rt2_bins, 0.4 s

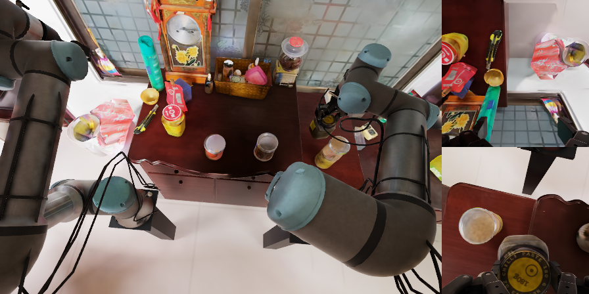R 349 -376 220, 0 0 -100, -20 98 -1, 61. L 368 498 427, 49 0 -87, 0 100 0, 87. Camera -184 7 957, 46 2 -89, 8 -100 2

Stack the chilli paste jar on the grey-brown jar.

0 114 83 118 128 129 106 153 128 128 128 128 128 128 0
